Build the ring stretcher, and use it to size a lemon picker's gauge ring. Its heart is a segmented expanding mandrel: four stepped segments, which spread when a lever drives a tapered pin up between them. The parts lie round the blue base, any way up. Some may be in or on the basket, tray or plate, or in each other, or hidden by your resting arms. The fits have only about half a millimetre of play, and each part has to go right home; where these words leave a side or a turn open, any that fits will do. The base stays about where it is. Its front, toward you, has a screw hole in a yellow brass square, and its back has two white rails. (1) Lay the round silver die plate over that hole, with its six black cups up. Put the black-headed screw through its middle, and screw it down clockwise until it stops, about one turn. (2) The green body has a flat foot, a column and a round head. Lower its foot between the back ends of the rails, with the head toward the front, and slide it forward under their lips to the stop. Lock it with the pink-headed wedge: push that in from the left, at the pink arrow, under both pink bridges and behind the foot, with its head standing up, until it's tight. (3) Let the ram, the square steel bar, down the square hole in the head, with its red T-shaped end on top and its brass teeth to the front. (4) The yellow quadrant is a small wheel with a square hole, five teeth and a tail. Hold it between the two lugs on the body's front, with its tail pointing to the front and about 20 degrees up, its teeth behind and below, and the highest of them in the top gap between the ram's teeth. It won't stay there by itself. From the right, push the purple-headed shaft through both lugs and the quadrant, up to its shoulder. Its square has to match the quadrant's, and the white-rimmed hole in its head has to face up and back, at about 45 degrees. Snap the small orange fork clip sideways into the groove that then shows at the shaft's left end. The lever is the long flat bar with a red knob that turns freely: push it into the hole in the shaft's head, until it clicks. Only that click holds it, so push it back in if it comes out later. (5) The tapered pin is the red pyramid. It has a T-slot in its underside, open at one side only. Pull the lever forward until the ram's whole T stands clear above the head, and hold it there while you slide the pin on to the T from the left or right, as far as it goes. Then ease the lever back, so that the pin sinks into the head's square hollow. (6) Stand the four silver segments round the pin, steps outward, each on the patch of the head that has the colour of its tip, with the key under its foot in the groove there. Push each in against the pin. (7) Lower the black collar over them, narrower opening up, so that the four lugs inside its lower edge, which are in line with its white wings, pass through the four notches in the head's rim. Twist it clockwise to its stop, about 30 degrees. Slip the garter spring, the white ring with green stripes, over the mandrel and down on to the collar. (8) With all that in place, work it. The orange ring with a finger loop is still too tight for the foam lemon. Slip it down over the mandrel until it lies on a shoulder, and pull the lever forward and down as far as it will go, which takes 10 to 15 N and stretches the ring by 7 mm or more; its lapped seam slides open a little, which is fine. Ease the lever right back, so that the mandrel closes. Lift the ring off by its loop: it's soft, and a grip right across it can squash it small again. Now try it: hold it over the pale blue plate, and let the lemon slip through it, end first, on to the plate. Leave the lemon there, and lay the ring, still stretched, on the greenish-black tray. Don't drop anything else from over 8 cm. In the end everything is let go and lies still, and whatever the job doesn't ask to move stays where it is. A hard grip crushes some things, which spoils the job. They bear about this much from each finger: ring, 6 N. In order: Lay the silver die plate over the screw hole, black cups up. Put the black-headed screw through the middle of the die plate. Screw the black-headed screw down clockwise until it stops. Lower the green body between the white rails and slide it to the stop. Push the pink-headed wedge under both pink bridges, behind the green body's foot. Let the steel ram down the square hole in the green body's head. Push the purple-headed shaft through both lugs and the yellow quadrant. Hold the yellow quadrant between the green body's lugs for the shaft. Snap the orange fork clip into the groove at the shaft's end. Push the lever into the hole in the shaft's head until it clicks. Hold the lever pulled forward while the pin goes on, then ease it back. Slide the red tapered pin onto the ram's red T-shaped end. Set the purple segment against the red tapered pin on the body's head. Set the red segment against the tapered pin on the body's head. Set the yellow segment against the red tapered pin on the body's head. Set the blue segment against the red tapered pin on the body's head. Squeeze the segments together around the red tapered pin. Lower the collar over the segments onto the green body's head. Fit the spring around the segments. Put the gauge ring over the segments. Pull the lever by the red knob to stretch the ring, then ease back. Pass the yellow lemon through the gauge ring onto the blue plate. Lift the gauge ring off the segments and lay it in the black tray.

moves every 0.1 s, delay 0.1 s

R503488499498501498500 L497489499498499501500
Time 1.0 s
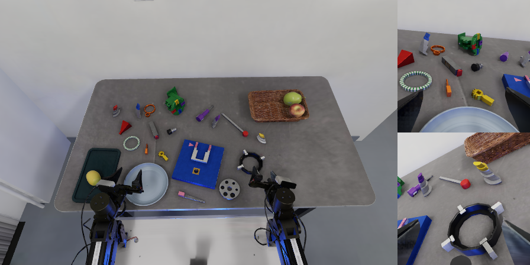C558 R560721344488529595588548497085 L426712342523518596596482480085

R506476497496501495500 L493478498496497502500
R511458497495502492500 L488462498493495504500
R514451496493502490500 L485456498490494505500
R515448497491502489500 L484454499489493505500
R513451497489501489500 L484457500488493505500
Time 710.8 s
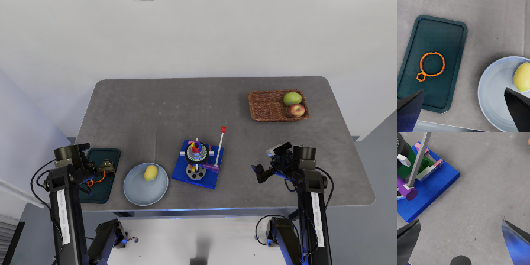C558 R552695340458570558586511549084 L402692334491586550598500519083

R476492489512482508500
R477491488513483508500
R478490487513483508500
R480489487513484507500
R482490488513486507500
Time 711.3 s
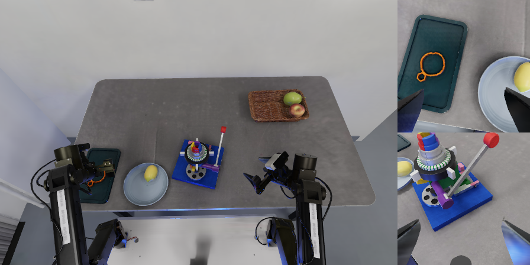C558 R542692334435553555569511572084 L402692334491586550598500519083

R487492490511490505500
R490492492509492504500
R492493493507493504500
R493494494506494504500
R494495494506494503500
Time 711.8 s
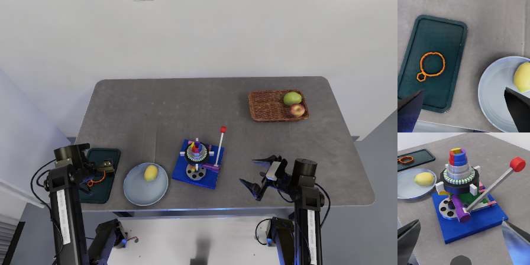C558 R536689330424540551557505582084 L402692334491586550598500519083

R494495494506495503500
R494496494505495503500
R495495495505495503500
R497496497504497502500
R498498498502498501500
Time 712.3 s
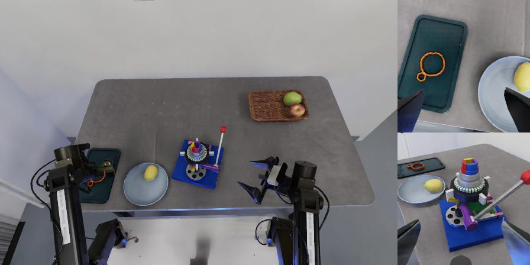C558 R534688327419533548551501586084 L402692334491586550598500519083

hold
hold
hold
hold
hold
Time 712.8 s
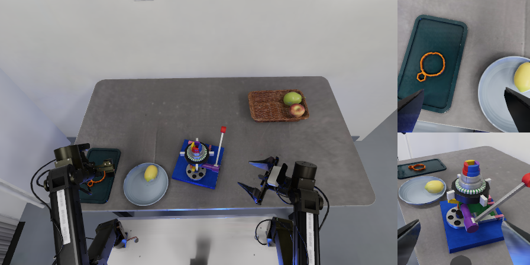C558 R534688327418532547550501586084 L402692334491586550598500519083

hold
hold
hold
hold
hold
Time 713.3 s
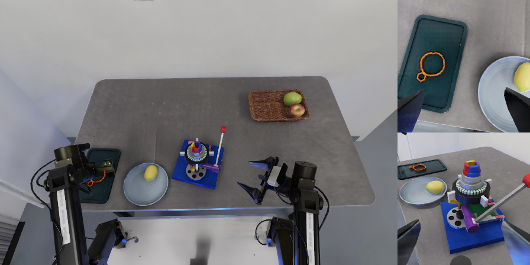C558 R534688327418532547550501587084 L402692334491586550598500519083

hold
hold
hold
hold
hold
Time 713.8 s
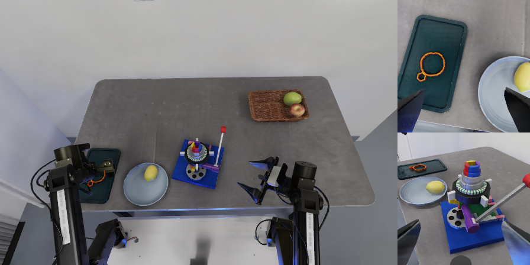C558 R534688327418532547550501587084 L402692334491586550598500519083

done
